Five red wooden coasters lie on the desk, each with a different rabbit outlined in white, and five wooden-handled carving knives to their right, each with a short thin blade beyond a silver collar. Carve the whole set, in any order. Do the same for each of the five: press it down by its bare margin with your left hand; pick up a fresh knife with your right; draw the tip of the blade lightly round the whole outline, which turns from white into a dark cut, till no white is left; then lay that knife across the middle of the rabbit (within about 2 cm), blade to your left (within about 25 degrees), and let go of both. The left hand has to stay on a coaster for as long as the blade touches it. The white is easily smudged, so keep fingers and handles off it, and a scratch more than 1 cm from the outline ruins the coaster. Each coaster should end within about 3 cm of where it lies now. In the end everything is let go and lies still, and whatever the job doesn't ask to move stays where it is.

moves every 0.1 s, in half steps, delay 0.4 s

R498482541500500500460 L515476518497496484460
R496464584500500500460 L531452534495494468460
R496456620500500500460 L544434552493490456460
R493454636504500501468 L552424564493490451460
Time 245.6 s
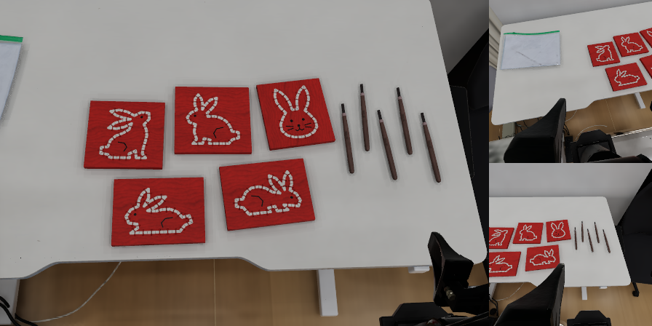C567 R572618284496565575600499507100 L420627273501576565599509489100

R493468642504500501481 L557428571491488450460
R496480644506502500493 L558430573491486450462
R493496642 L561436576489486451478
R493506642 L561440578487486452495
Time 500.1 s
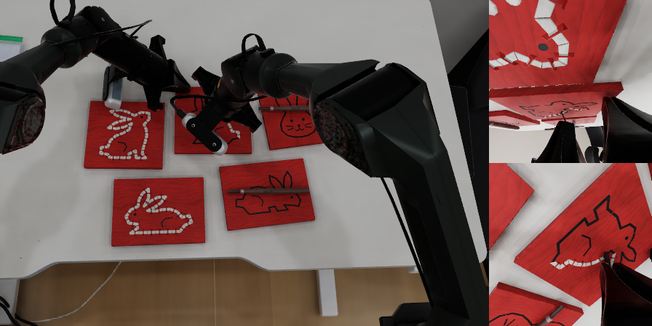C567 R508703360488596524421476557007 L493705371569572502501496600000

R528516490496502495493 L499510496
R526516491494502496493 L499508496
R528518488494502496493 L499508496
R530516487494502496493 L499508496
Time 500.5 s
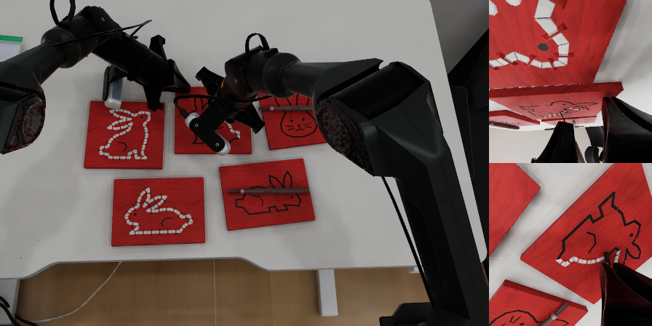C567 R509703359488596524422476558007 L493705371569572502501496600000

R527516486494502496493 L499510496
R526516484494502496493 L499508496
R522516484494502496493 L499508496
R521516482494500496493 L499510496
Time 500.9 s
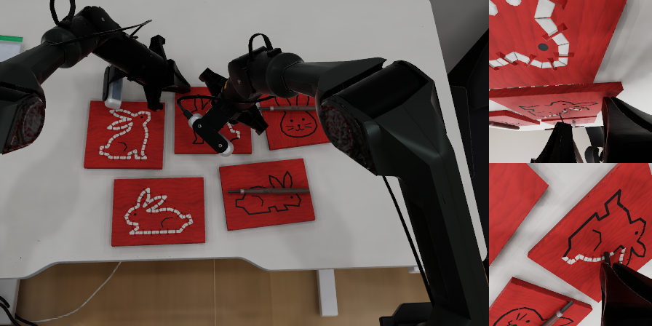C567 R511703358489597523423478559007 L493705371569572502501496600000

R519516481494500496493 L499508496
R519516481494500496493 L499508496
R518516479494500496493 L499510496
R515514478494500496493 L499508496
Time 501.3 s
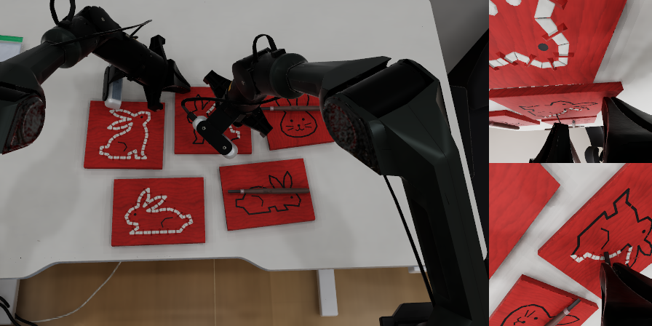C567 R513703357490597522423479560007 L493705371569572502501496600000

R515514478494500496493 L499508496
R514514478494500496493 L499510496
R513514483496500495493 L499510496
R512514487 L499508496
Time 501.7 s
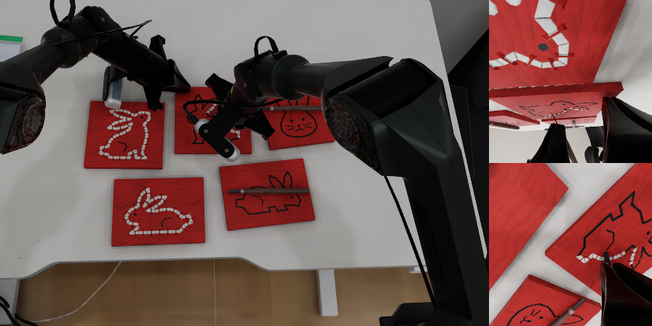C567 R514703356491597521422480560007 L493705371569572502501496600000

R509512490 L499508496
R508512493 L499508496
R506496500499500498493 L499508496
R507480508503500501493 L499508496
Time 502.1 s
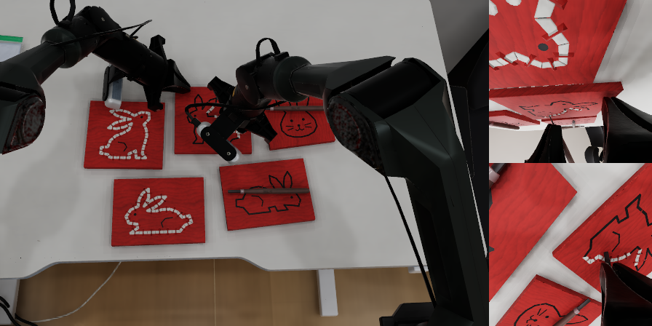C567 R515703354492598520422481560007 L493705371569572502501496600000

R506484506 L499508496
R503490508 L499508496
R503496508 L499508496
R503500508 L499510496
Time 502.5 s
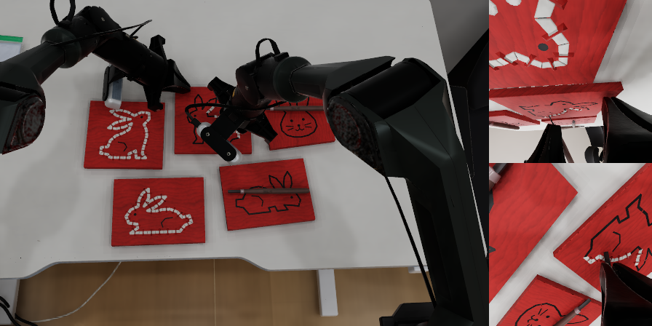C567 R515703354492598519422482560007 L493705371569572502501496600000

R502500506 L499508496
R502498506 L499508496
R502498506 L499510496
R502500506 L499510496
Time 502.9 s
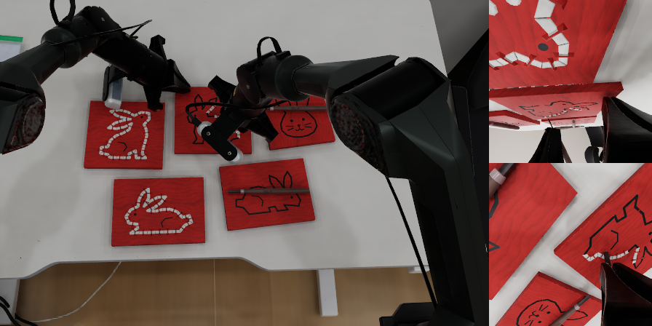C567 R515701354492598520422481560007 L493705371569572502501496600000

R502500506 L499508496
R502498506 L499508496
R501498504 L499508496
L499510496
L499510496
L499508496
L499508496
R501508504 L499510496
R504516505499502498493 L499510496
R507520502497502497493 L499508496
R511522496495502498493 L499508496
R518518490494504496493 L499508496
R523514488494504496493 L499508496
